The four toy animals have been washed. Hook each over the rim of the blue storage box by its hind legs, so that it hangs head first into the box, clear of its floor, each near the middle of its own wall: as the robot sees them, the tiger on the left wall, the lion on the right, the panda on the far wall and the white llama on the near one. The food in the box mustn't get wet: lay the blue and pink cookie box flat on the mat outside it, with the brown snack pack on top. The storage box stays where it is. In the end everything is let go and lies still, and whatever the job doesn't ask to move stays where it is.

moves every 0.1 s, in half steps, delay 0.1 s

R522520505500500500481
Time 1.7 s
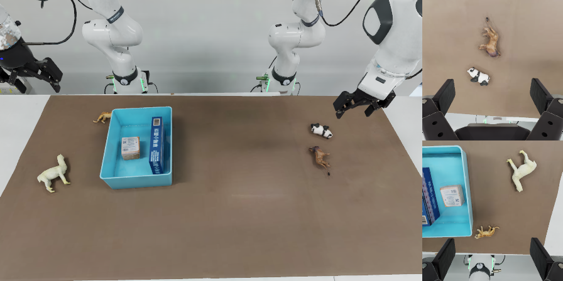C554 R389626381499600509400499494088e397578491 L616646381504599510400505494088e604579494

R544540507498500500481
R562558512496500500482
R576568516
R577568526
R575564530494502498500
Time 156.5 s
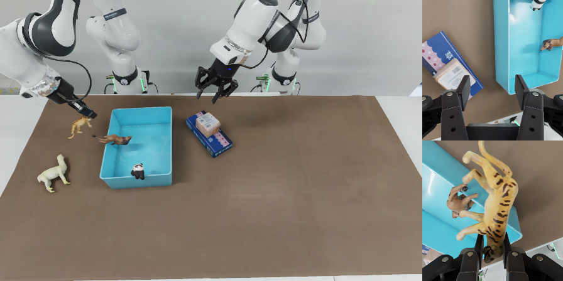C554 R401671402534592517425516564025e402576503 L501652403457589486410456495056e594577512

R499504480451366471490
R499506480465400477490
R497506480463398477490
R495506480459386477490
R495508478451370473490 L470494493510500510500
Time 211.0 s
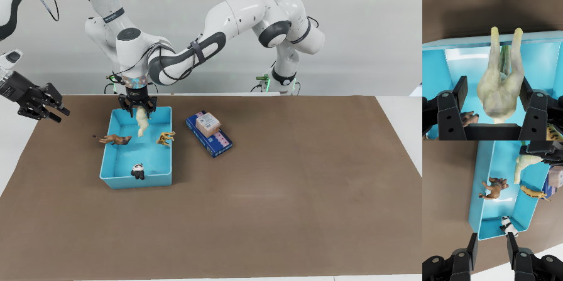C554 R392652381555583499580447527039e394577494 L436694419491599494600509501062e553614469

L508498502
L508500502
L508502502
L508504502
L512462504
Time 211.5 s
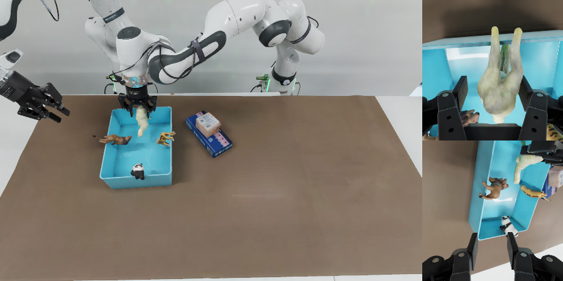C554 R392652381555583499580447527039e394577494 L437693419491599494600509501062e553613470

L512418506
L522380505500500500500
L528358505500500504500
L552368495498498512500
L574386486498496518500
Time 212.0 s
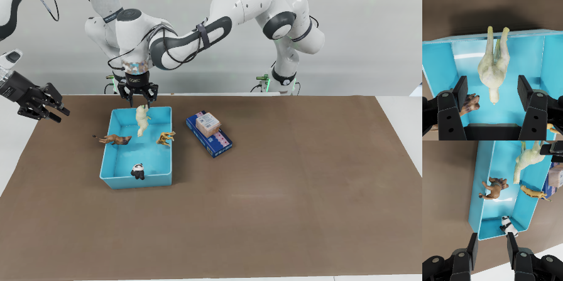C554 R392652381555583499580447527039e394577494 L439680420490599493600510501062e556608472

L594426482496496518500
L603452481494496518500
L598472484494496518500
L594478488494496518500
L592476488492498518500
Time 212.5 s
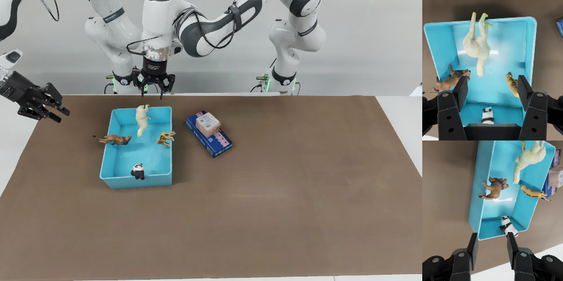C554 R392652381555583499580447527039e394577494 L455663415477597493597523503062e574591480

L586472488492498516500
L586466486492496518500
L582462486492496518500
L576462486490498518500
L554470491490498512500
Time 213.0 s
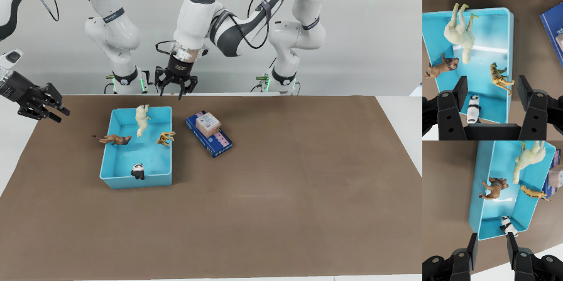C554 R392652381555583499580447527039e394577494 L472659412467594492594534505062e585582493

L544472493490498510500
L532472495492498510500
L526470493494500510500
L522470491494500510500
L516470490494502508500
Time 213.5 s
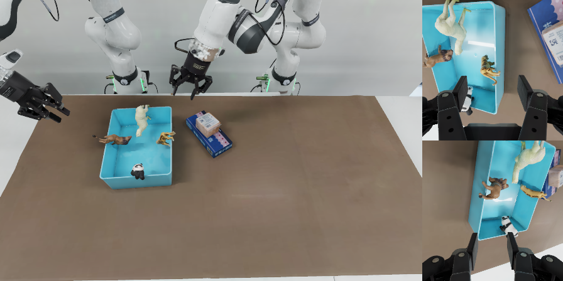C554 R392652381555583499580447527039e394577494 L482657411462592489592539506062e588579503

L510472492494502508500
L506474494494502508500
L504474496494502508500
L504474496494502508500
L504474496494502506500
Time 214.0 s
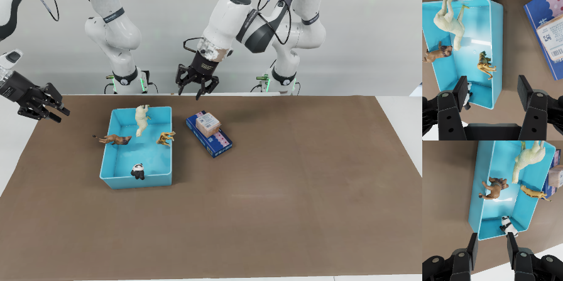C554 R392652381555583499580447527039e394577494 L486655409459591489591542506062e589578507

L498476498494502504500
L492476498494502504500
L488478500494502504500
L486478500496502504500
L486480500496502504500
